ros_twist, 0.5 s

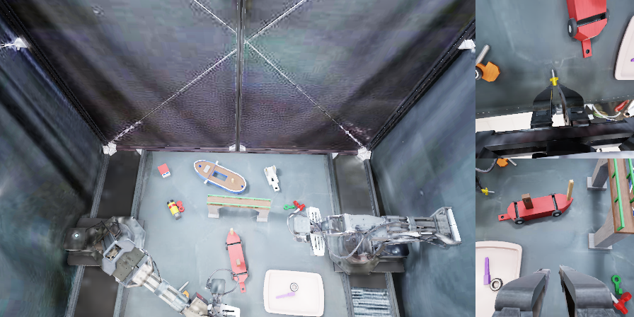R 1 -202 206, 0 58 -82, 100 0 0, 9. L -232 53 35, 23 -7 -97, 0 -100 7, 9. Camera -222 6 1251, 44 0 -90, 2 -100 1

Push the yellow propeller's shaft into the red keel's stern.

right_twist: {linear: {x: 0.000, y: 0.000, z: 0.000}, angular: {x: 0.00, y: 0.00, z: 0.00}}
right_gripper: {position: 0.009}
left_twist: {linear: {x: -0.001, y: -0.001, z: 0.004}, angular: {x: 0.00, y: -0.01, z: 0.00}}
left_gripper: {position: 0.000}
